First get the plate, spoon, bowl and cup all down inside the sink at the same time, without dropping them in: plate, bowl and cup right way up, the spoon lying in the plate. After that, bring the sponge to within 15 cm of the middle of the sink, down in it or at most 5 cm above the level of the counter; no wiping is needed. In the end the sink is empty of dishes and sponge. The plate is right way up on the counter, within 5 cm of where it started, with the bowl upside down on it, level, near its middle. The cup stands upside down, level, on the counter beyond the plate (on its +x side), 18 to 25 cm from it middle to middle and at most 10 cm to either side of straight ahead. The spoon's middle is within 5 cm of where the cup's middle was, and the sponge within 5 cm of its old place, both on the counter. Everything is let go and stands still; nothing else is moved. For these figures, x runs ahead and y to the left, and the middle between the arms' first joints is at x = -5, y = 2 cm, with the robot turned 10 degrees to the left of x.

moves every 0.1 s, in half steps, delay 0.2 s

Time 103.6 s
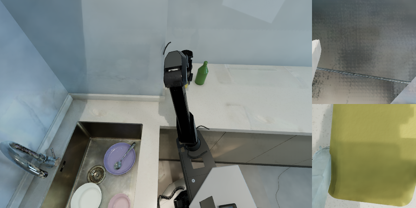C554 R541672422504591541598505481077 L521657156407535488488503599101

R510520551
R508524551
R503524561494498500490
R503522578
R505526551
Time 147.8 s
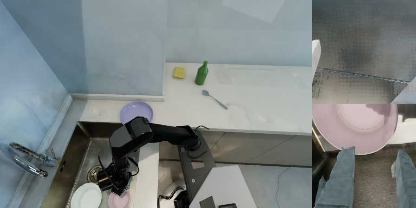C554 R459718273490596475537527589037 L521657156407535488488503599101

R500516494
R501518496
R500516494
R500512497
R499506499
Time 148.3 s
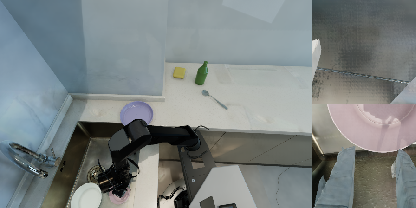C554 R459722272491596475537527589037 L521657156407535488488503599101

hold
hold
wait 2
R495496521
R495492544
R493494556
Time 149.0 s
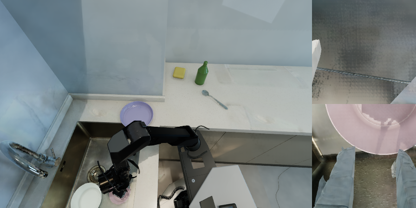C554 R459723272491596475537526589037 L521657156407535488488503599101

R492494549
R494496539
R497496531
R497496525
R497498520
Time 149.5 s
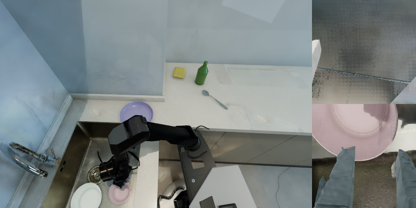C554 R458722282491597476537526589037 L521657156407535488488503599101

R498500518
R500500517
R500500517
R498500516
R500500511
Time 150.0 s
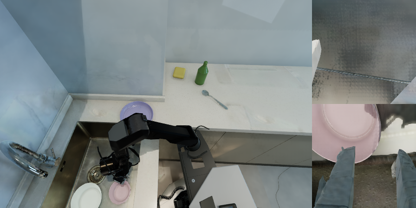C554 R457723286490597476537526589037 L521657156407535488488503599101

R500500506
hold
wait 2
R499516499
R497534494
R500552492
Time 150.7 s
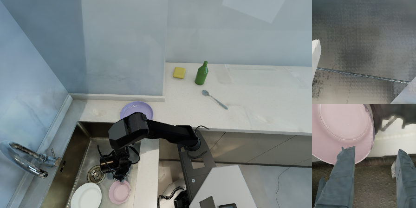C554 R456723288490596476538527589037 L521657156407535488488503599101

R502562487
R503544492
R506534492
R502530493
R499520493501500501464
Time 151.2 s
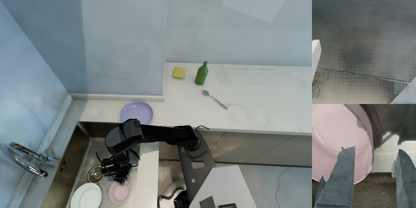C554 R456732286490596475538527589037 L521657156407535488488503599101

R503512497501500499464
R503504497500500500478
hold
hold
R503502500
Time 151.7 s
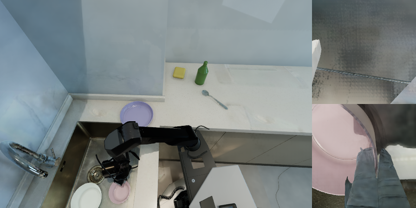C554 R455735285489596475537527589003 L521657156407535488488503599101

R503482500
R503462500
R500450500
R493448496
R493466496
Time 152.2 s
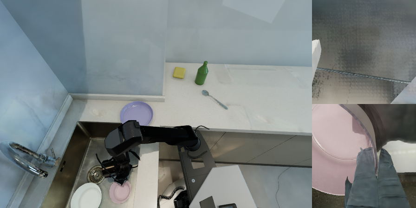C554 R456732286491597476538526589003 L521657156407535488488503599101

R494482497
R499492499
R499496499
R499496499
R499496499
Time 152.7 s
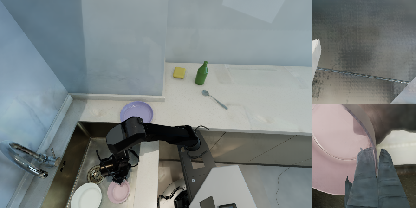C554 R455727285489596475538527589003 L521657156407535488488503599101

hold
R499496499
R499496499
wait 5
R500478503
R500456503
R490422513500510500498
R481400524500518503498
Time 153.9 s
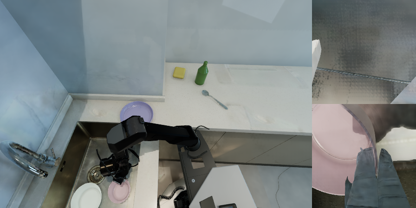C554 R456725286491597476538526589003 L521657156407535488488503599101

R470396540498528507498
R462404556498538507498
R466420563500542506498
R469432563501540504498
R472442563500540503498
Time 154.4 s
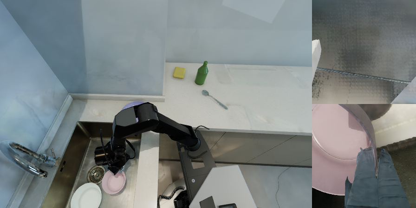C554 R453706294487597479557524578003 L521657156407535488488503599101

R472446563500540503498
R473452565501540504498
R475454563501540504498
R476456565500540503498
R476458565500540503498
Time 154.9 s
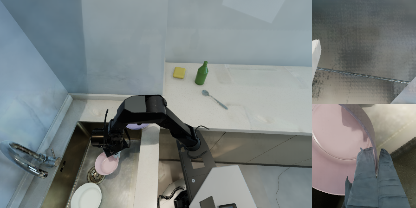C554 R448694309480597486581524554003 L521657156407535488488503599101

R475460566500542503498
R476462565500540503498
R479462565500540503498
R480464566500540503498
R480466566503540503498
